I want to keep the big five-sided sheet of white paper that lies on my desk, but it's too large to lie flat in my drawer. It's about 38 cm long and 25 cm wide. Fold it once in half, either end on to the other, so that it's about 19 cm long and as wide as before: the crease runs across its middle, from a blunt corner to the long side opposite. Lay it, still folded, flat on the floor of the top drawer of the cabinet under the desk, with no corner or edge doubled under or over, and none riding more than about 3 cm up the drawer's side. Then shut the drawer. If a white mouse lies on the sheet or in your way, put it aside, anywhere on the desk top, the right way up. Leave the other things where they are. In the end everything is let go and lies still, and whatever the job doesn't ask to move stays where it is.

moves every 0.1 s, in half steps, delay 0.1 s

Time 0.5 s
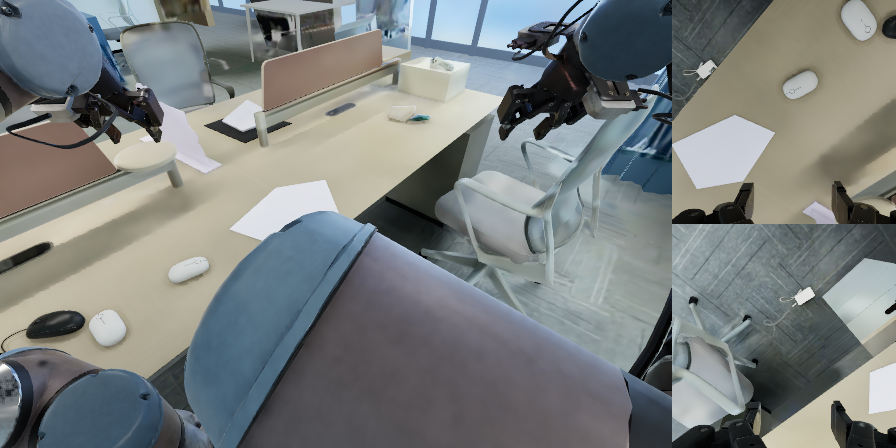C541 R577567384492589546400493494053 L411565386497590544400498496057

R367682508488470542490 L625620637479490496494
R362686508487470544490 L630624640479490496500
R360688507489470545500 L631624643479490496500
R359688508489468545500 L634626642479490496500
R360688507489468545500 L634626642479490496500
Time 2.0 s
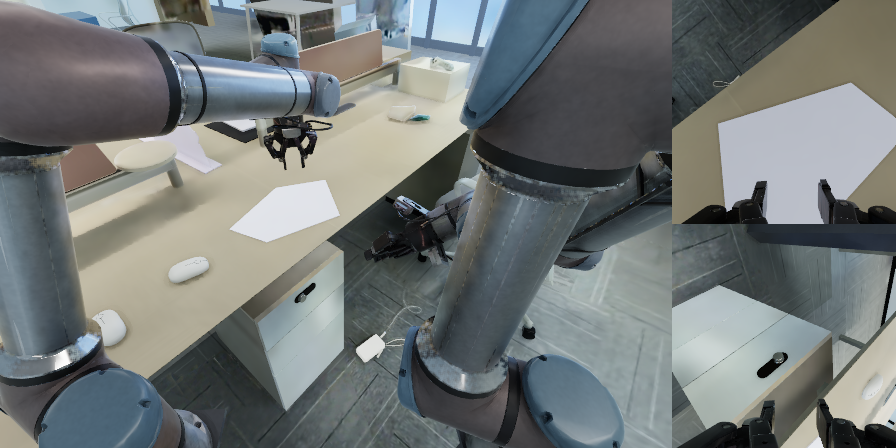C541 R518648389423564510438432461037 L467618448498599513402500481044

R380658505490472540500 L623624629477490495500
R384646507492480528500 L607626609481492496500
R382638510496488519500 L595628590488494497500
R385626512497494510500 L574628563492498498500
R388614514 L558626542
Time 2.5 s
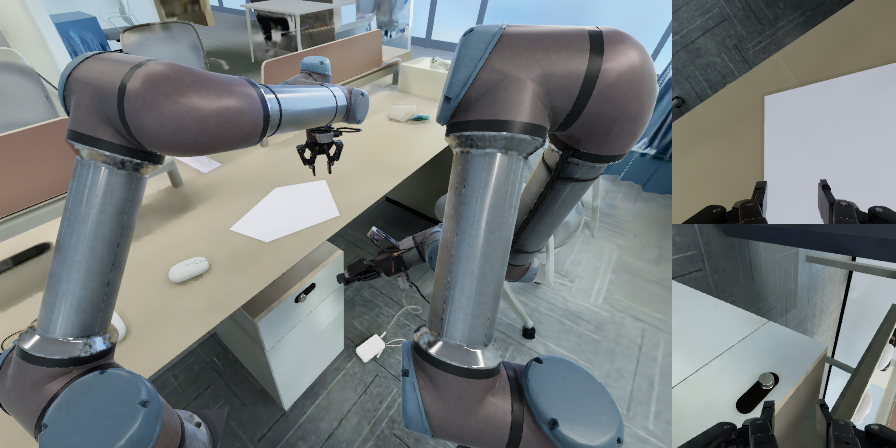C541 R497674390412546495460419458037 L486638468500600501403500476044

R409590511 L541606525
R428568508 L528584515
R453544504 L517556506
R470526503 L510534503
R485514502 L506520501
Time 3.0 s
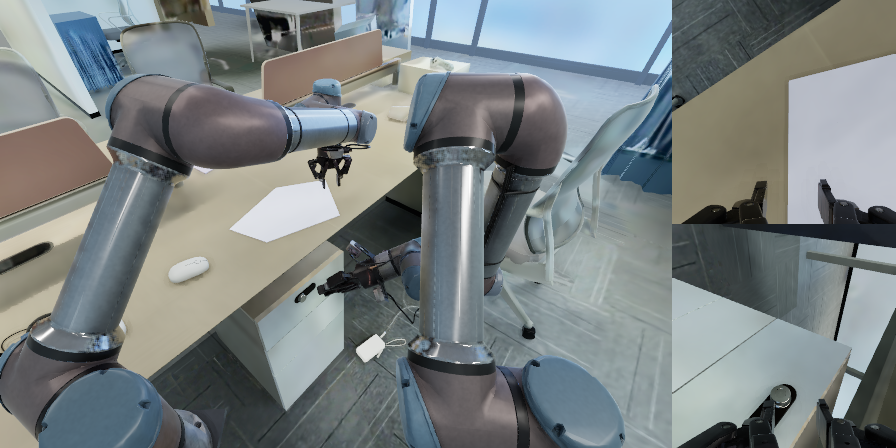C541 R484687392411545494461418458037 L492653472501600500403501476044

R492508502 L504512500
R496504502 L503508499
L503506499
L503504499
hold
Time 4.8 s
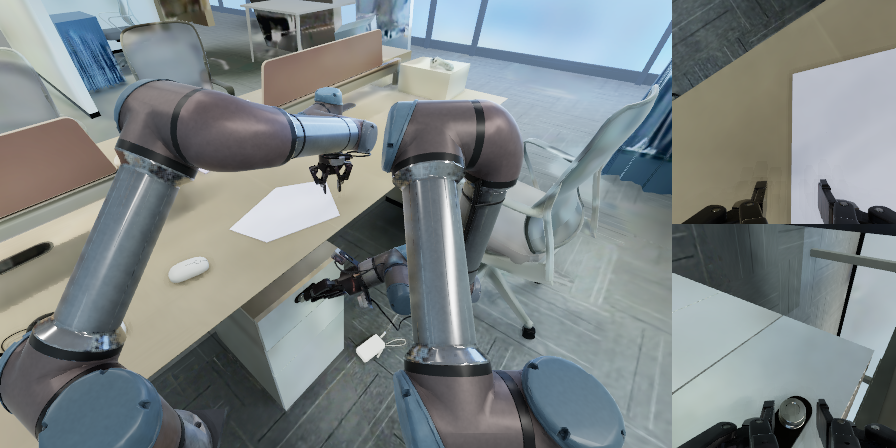C541 R474695392411545494461418457037 L493658473500600500403500475044

R476514497 L496510500
R485508498500500500463 L496506500
R491504499500500500463 L496504500
R496502500500500500463 L496504500
L496502500
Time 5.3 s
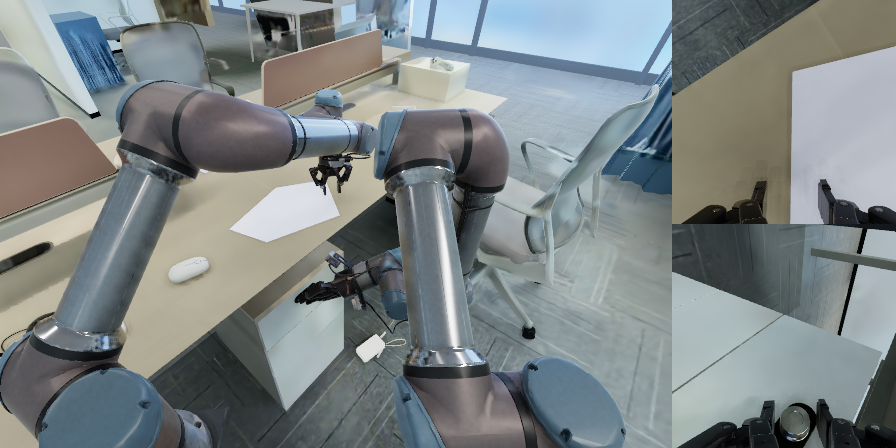C541 R471697392411546494461419457031 L492660473500600500403500475044

R497500501499500502475
R502496497499500502475
R502496497499500502475
R502496497
R502496497
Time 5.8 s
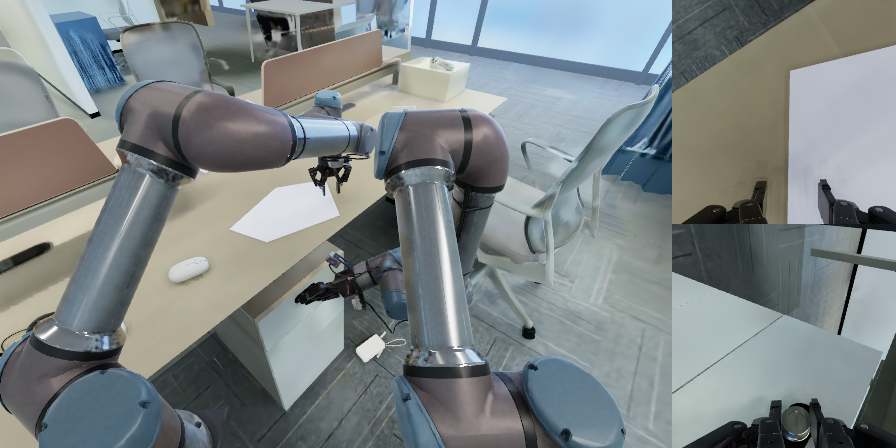C541 R471698392411545494461418457025 L492660473499600500403499475044

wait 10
L502502501
L502504501
L500506500
L500508500
L500510500
L501512498
L499514497
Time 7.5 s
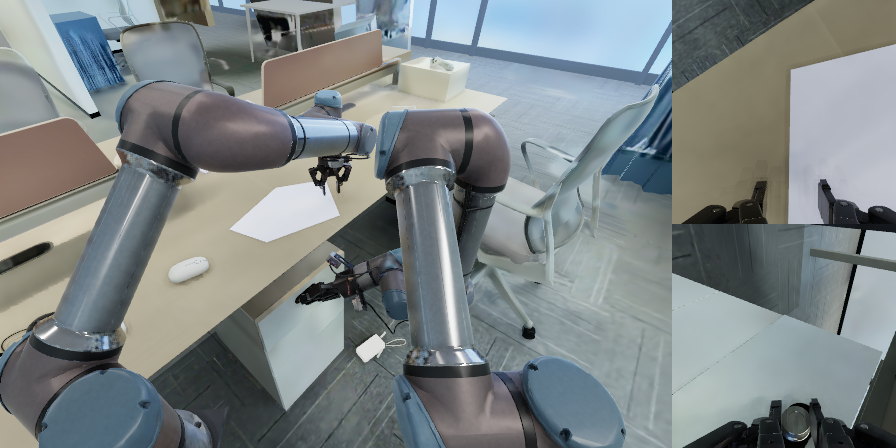C541 R471698392411545493462418457025 L492660473500600501403500475044

L499516497
L499516497
L499516497
L501514498
L501514498
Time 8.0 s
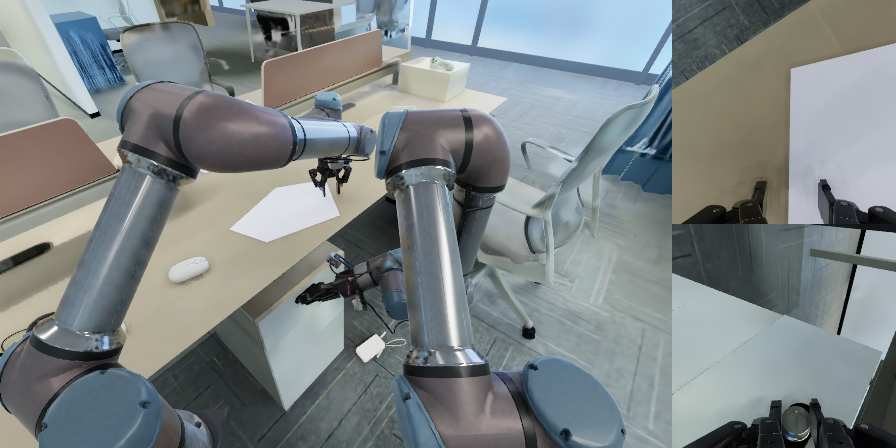C541 R471698392411545493462418457025 L492661473500600501403500475044

L501514498
L498514499
L498516499
L498516499
L498516499
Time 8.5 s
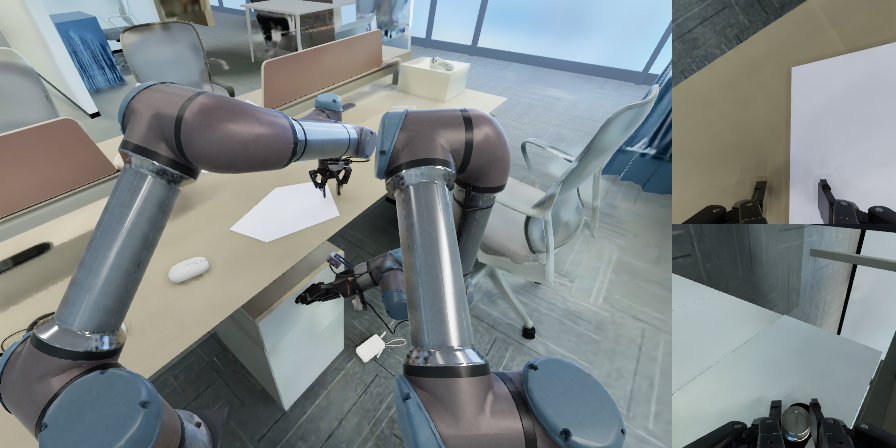C541 R471698392411545493462418457025 L492662473500600501403500475044

L498516499
L499516497
L499514497
L499514497
L500500500
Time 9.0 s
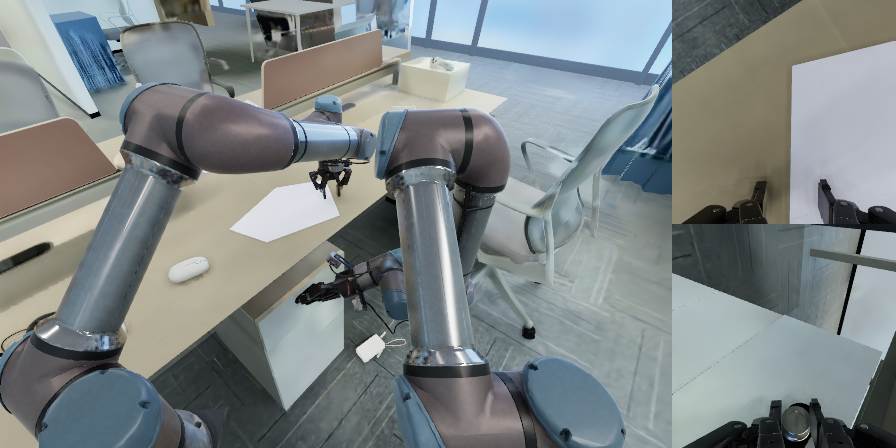C541 R471698392411545493462418457025 L492663473500600501403500475044

hold
hold
hold
L500500500500500500460
L500500500500500500460
L500500500500500500460
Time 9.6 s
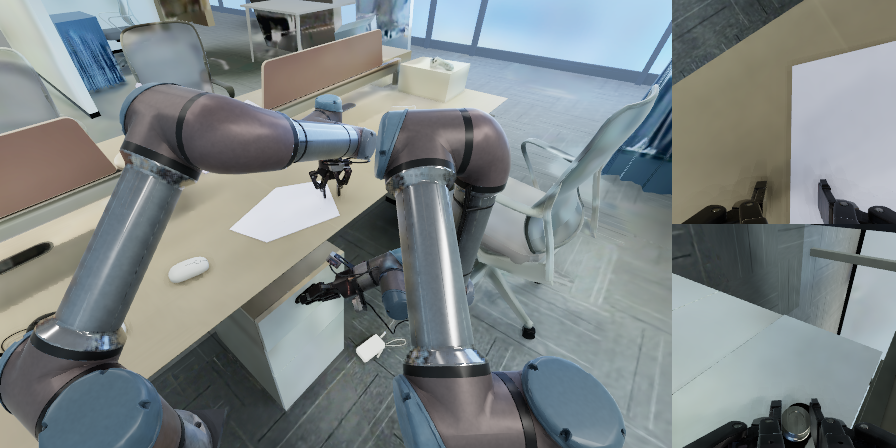C541 R471698392411545493462418457025 L492663474500600501403500475044

hold
L500500500500500500464
L498500499500500500478
L498502499500500500492
L498502499500500500492
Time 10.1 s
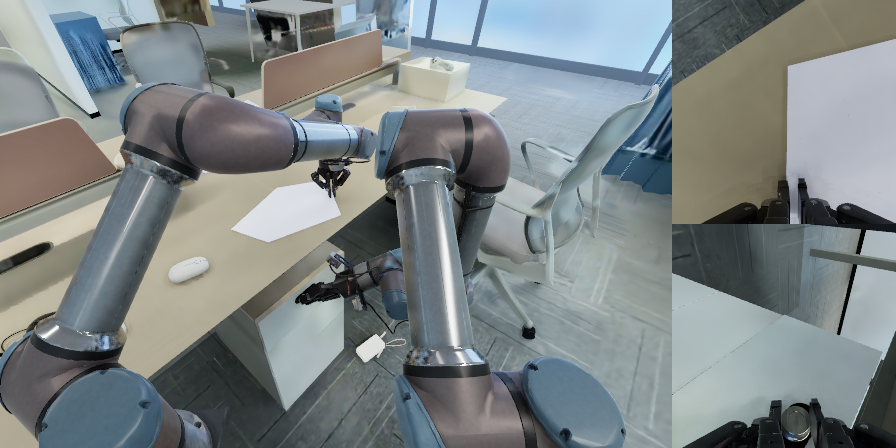C541 R471698392411545493462418457025 L492663474500600501403500475009

L498502499500500500492
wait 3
R504496498 L497482498504500498492
R507496492 L495466497508500495492
R519498484 L485428491517498492492
R528498473 L477392488524496487492
R538498465 L461368479531492484492
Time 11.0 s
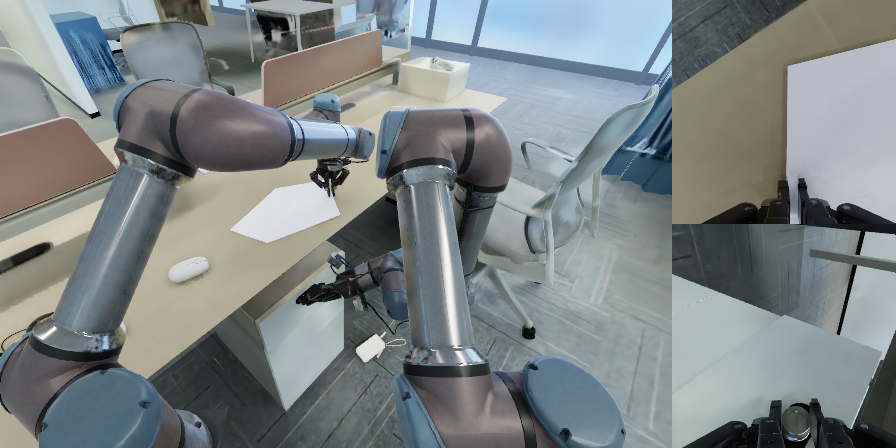C541 R472698391411545493462418457025 L491660473501600503403502475009

R545498460 L445358471535490481492
R549498455 L426360460534488479492
R551498454 L412366452534486479492
R552498452 L397382442532484478492
R552498452 L385396435531482476492
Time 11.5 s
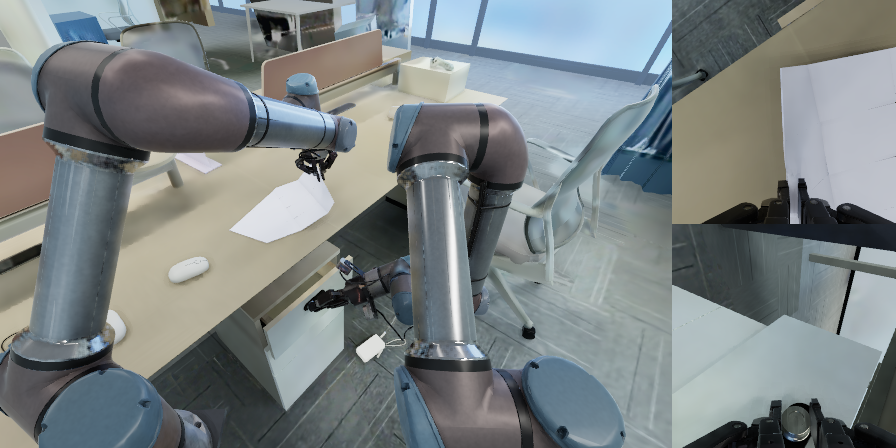C541 R478697385411545493462418457025 L484642469509598518405514472009

R552498452 L374416430527480474492
R552498452 L367432426526478473492
R552498452 L362454423522478471492
R552498452 L358472421519478472492
R552498452 L357494420516478470492
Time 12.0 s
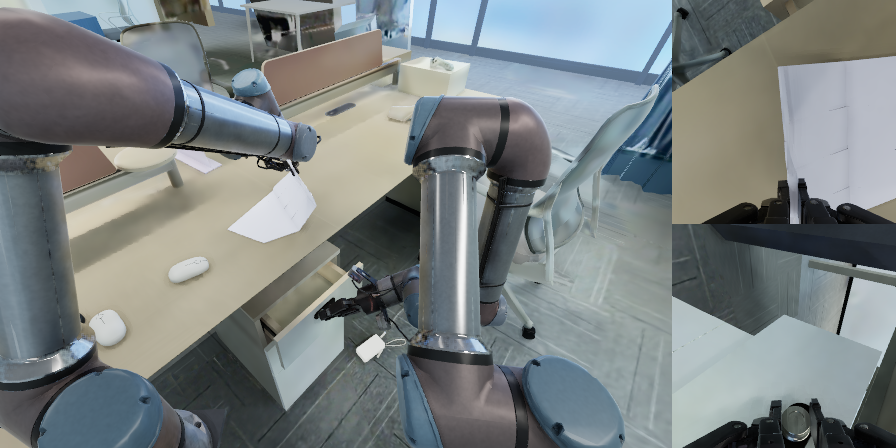C541 R487697378411545493462418457025 L464629458520592535412532465009

R552498452 L358510421514478469492
R552498452 L362532423511478467492
R551498454 L365548425509478466492
R551498454 L375568429506480466492
R551498454 L382584433502480466492
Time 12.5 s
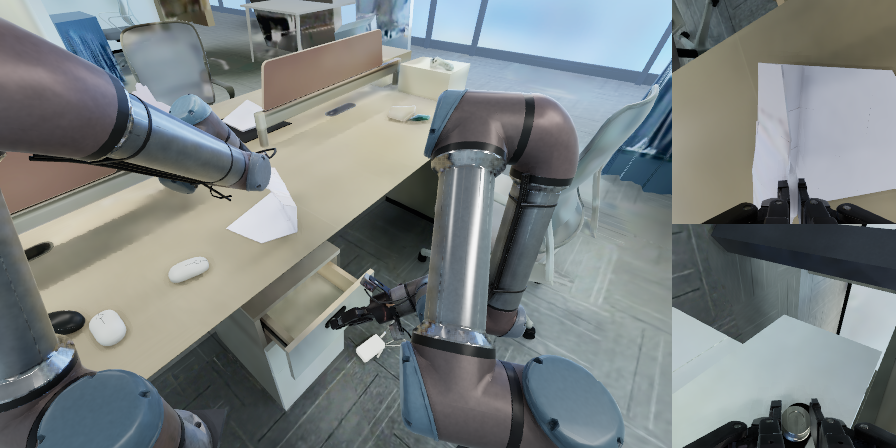C541 R494697371411545493462418457025 L444631447528586543422546459009

R552498452 L395606441494482471492
R552498452 L406622447489484475492
R550500456 L424626459486486477492
R547500458 L441626466484488481492
R537500466 L460606478485492486492
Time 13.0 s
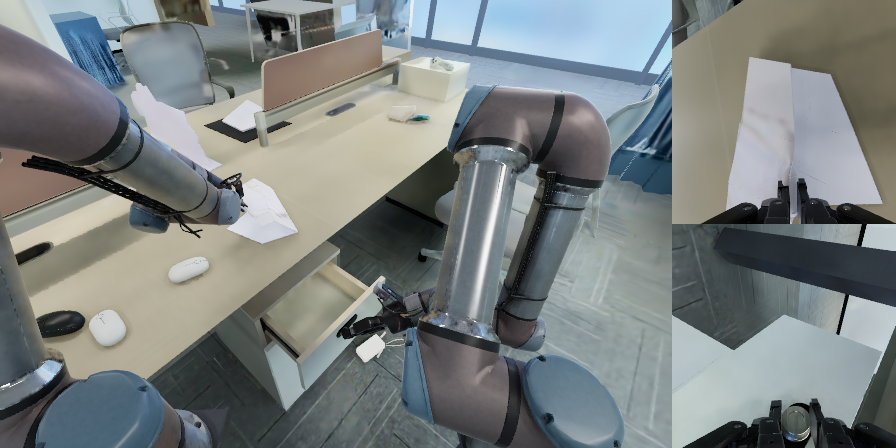C541 R502697363411545493462418457025 L427648438538581544435557450009

R529500475 L474584484486494489492
R519500484 L486556492491498492492
R511500490 L492532498494498494492
R508500495 L497516501
R504500498 L499508502
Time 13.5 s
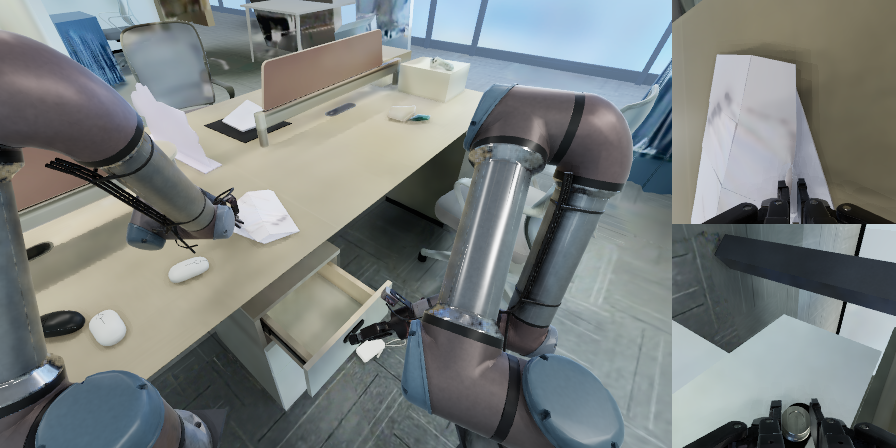C541 R506697360411545494462418457025 L423660435541582540439557445009

hold
hold
hold
L499498502502500501514
L499498502502500501513
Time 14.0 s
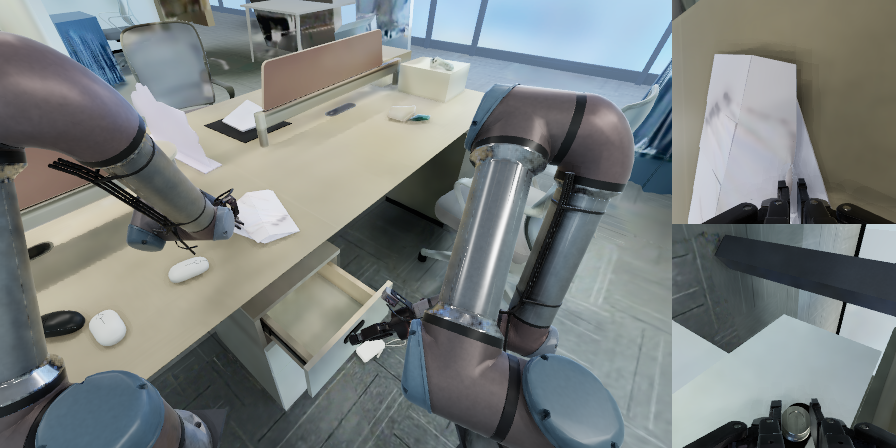C541 R506697360411545494462418457025 L423661435542582540440558444009

L499498502500500500513
L500500500500500500513
L500500500500500500512
hold
hold
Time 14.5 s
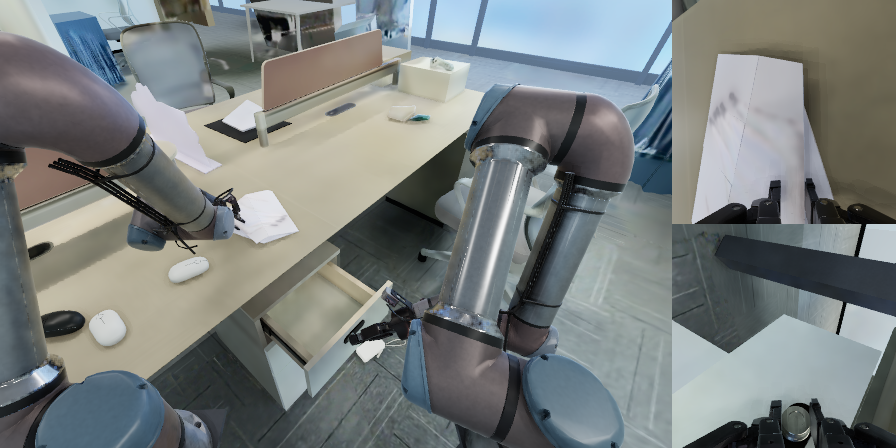C541 R506697360411545494462418457025 L423660436542581540440558445021

hold
hold
hold
hold
hold
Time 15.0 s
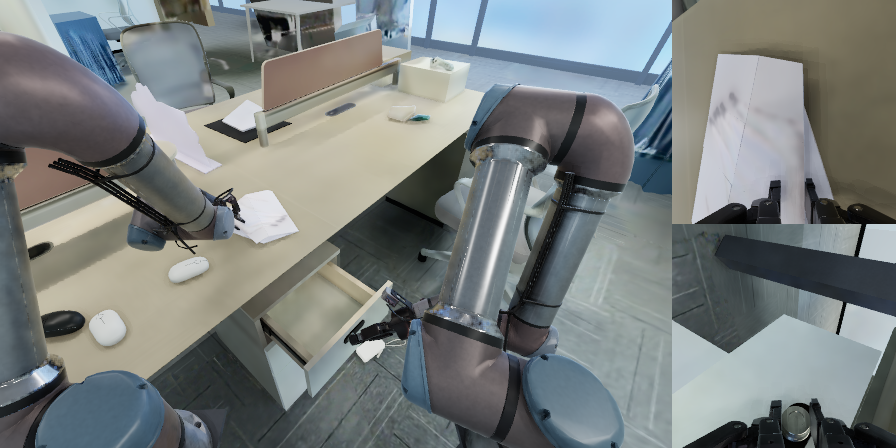C541 R506697360411545494462418457025 L423660436542581540440558445021

R505500496 L492484490
R509498494 L484466483
R517498484 L489434468499500502522
R525498478 L495406457499498502522
R531498472 L512416458486474503522
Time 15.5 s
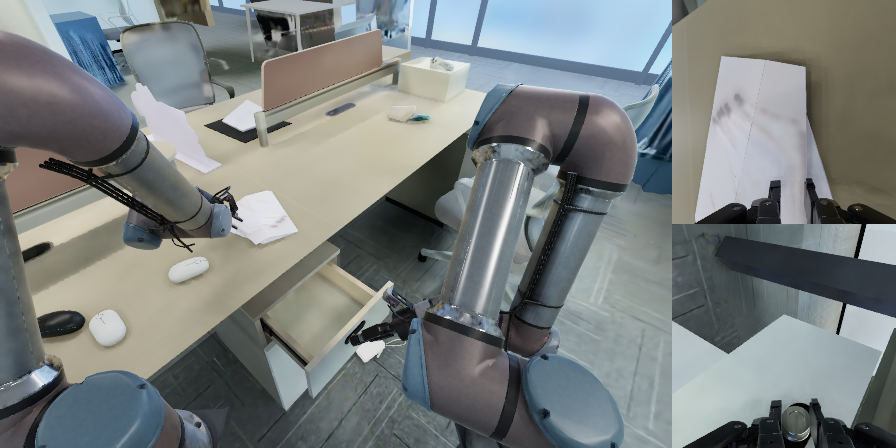C541 R507697359411545493462418457025 L422657434541582540440558444021

R536498468 L523436465475450503522
R537498466 L543460472462428505515
R538498465 L557476476456414506500
R540498466 L570484477454406507500
R541498464 L582488477451402508500
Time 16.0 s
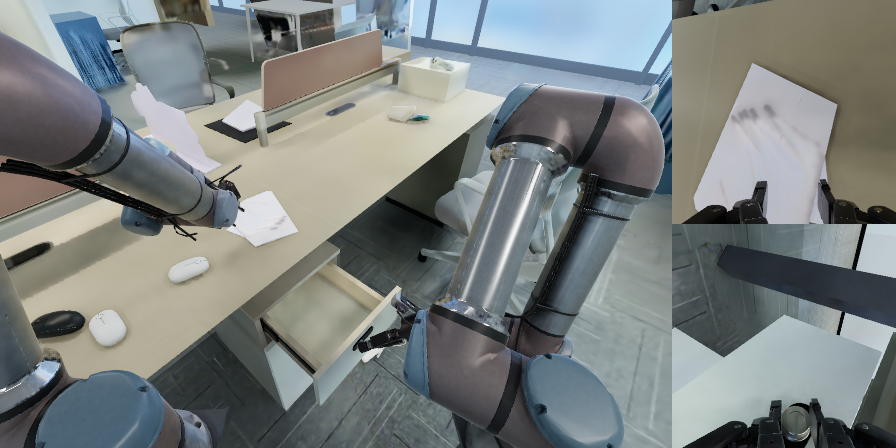C541 R512697354411545493462418457025 L426648429529588537457547423044

R541498464 L588490478451400508500
R541498464 L592490479451400508500
R541498464 L590490480451400508500
R538498465 L588490478452400510500
R538498465 L575492480450400509500
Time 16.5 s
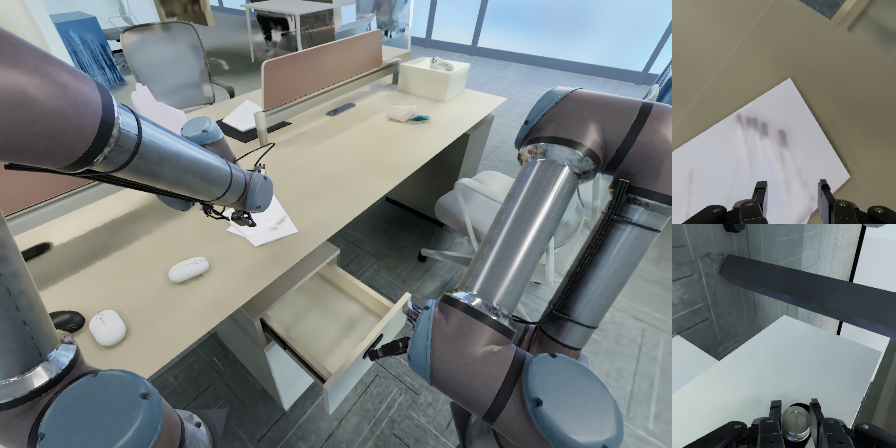C541 R518697348411545493462418457025 L439648426510597522502522402044

R538498465 L568496480450400509500
R537498466 L563524482463424508500
R536498468 L561550483474448505500
R527498474 L548560487486472503500
R521498480 L533564492492486502500
